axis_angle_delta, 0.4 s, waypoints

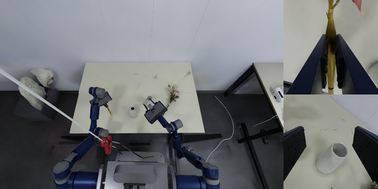R 519 -57 243, 78 42 -47, 60 -71 36, 57. L 537 302 117, 6 -9 -99, 53 -84 11, 7. Camera 67 -25 1235, 47 2 -88, 3 -100 0

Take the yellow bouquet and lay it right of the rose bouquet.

right position: 1.0 10.5 0.6; rotation: -0.18 0.12 0.98 8.1; gripper: 4.8
left position: 3.8 -5.4 7.0; rotation: -0.49 -0.30 0.82 14.1; gripper: 0.0
